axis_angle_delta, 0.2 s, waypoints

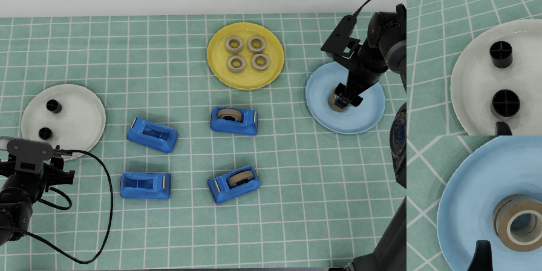R 398 -347 76, 4 0 -100, 79 -61 3, 72. L 273 292 69, 80 5 -60, -12 -96 -24, 45. Camera -1 0 858, 35 -3 -93, -3 -100 3

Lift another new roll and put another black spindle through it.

right position: 0.0 0.0 0.0
left position: 0.0 1.4 -0.3; rotation: -0.26 -0.29 0.92 3.8; gripper: 4.6
